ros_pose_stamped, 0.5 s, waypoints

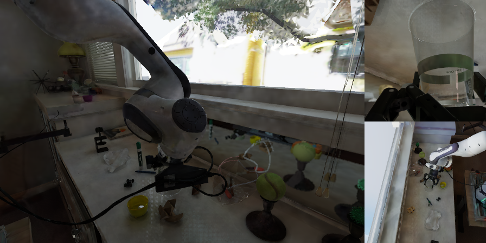R 522 10 77, 29 66 -69, -91 42 2, 71. Camera 208 -444 396, 63 72 -28, 75 -66 -2
pose: {position: {x: 0.5219, y: 0.0105, z: 0.0772}, orientation: {x: -0.494, y: 0.775, z: 0.220, w: 0.327}}
gripper: {position: 0.0707}

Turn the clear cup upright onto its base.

pose: {position: {x: 0.5323, y: 0.0036, z: 0.0568}, orientation: {x: -0.497, y: 0.777, z: 0.206, w: 0.325}}
gripper: {position: 0.0701}
